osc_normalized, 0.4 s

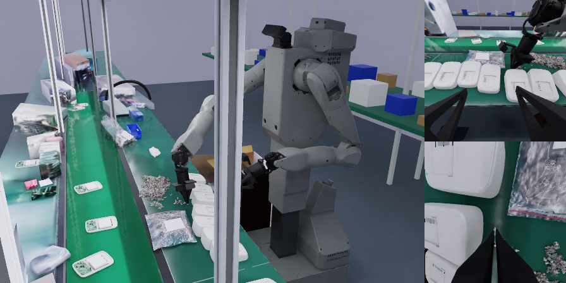R 638 153 27, -8 26 -96, 100 5 -6, 4. L 451 256 139, 93 1 -36, 1 -100 -1, 89. Camera 1057 1634 883, -32 -88 -34, -94 34 0

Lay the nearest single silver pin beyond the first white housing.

[-0.002, 0.000, -0.031, 0.000, 0.000, 0.000, 1.00, 0.000, 0.000, 0.000, 0.000, 0.000, 0.000, -0.98]
